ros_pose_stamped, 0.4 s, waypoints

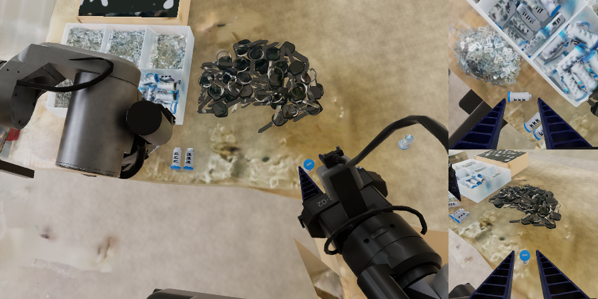R 301 -230 54, 67 51 -54, 59 -81 -3, 35. L 317 42 30, 14 18 -97, 72 -69 -2, 50. Camera 173 -202 715, 21 16 -97, 11 -98 -14
right_pose: {position: {x: 0.3007, y: -0.2296, z: 0.0536}, orientation: {x: -0.836, y: -0.264, z: -0.454, w: 0.161}}
right_gripper: {position: 0.0346}
left_pose: {position: {x: 0.3175, y: 0.0419, z: 0.0303}, orientation: {x: -0.914, y: -0.390, z: -0.099, w: 0.055}}
left_gripper: {position: 0.0497}

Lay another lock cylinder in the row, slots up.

right_pose: {position: {x: 0.2993, y: -0.2289, z: 0.0275}, orientation: {x: -0.836, y: -0.263, z: -0.454, w: 0.161}}
right_gripper: {position: 0.0342}
left_pose: {position: {x: 0.3173, y: 0.0417, z: 0.0302}, orientation: {x: -0.914, y: -0.390, z: -0.099, w: 0.055}}
left_gripper: {position: 0.0500}
